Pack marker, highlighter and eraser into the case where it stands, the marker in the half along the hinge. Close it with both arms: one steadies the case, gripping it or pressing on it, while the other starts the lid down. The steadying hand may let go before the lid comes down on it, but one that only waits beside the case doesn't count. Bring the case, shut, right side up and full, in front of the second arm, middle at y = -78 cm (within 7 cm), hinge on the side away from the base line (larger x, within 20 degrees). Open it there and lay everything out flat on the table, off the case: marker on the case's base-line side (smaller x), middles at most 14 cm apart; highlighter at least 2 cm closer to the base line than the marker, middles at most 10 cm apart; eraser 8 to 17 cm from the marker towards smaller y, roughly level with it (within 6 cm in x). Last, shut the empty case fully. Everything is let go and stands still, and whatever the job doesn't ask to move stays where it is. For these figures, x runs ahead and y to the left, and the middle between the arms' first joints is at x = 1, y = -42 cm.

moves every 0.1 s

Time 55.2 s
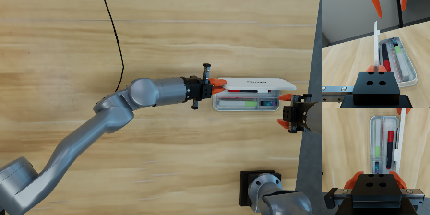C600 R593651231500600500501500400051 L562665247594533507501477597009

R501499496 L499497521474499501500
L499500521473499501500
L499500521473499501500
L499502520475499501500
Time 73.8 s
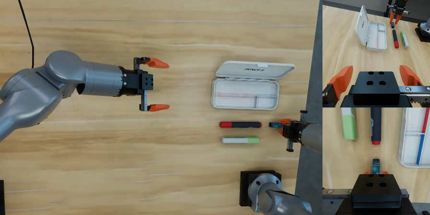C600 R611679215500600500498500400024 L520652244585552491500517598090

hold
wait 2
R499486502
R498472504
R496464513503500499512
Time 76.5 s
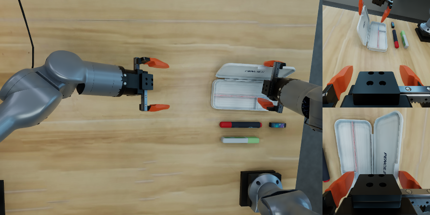C600 R586662248501598518496518402090 L520652244585552491500517598090

R499497486
R499497486
R499497486
R499497486
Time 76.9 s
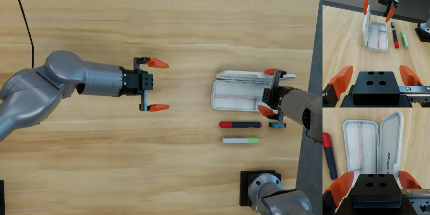C600 R586661243501598518496518402090 L520652244585552491500517598090

R499498485
R499499485
R499500485
R499501486
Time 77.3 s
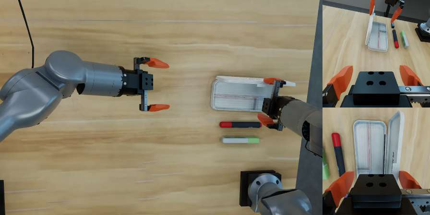C600 R586660237501598518496518402090 L520652244585552491500517598090

R499502487
R499503486
R498504486
R499504487
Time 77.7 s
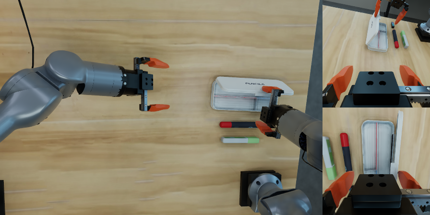C600 R585662232501598518496518402090 L520652244585552491500517598090

R499505487
R499506488
R499503492
R500501497
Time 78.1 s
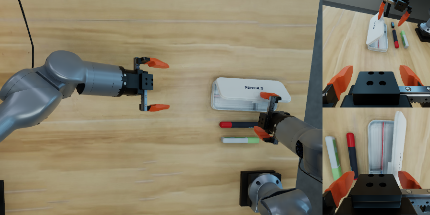C600 R585663228501598518496518402090 L520652244585552491500517598090

hold
hold
hold
R502488499
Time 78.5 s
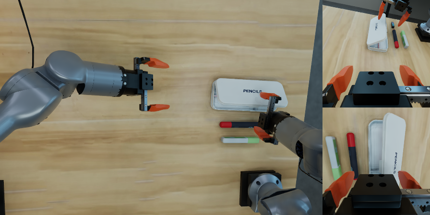C600 R585663228501599517497517402090 L520652244585552491500517598090

R503476498
R508473498
R512478495
R516482492
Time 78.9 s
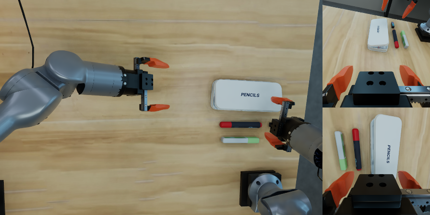C600 R589654225501599517497517401090 L520652244585552491500517598090

R518484491
R519486491
R519486491
R518487491
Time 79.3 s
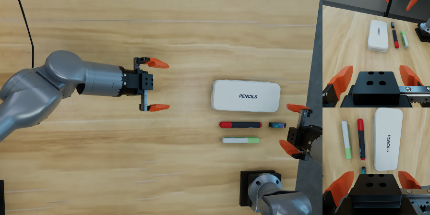C600 R597648221501599517497517401090 L520652244585552491500517598090

R516488492
R509493496
R503497499
hold
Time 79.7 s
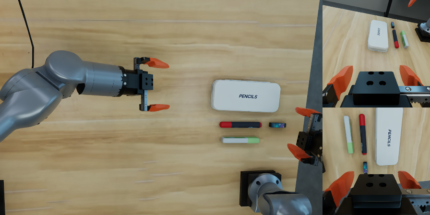C600 R600646220501598517497517402090 L520652244585552491500517598090

hold
hold
hold
hold
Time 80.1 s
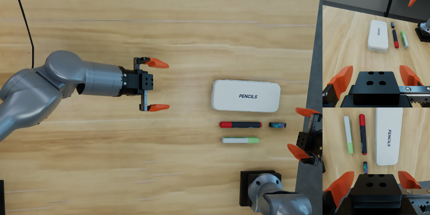C600 R600646220501598517497517402090 L520652244585552491500517598090

hold
hold
hold
hold
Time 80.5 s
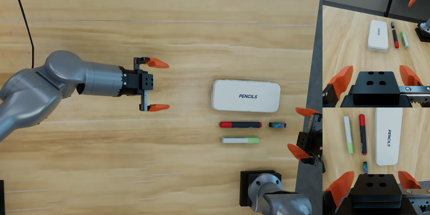C600 R600646220501598517496518402090 L520652244585552491500517598090

hold
hold
hold
hold
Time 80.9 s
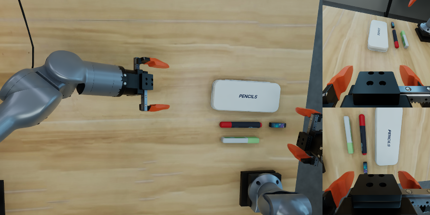C600 R600646220501598517496518402090 L520652244585552491500517598090

done
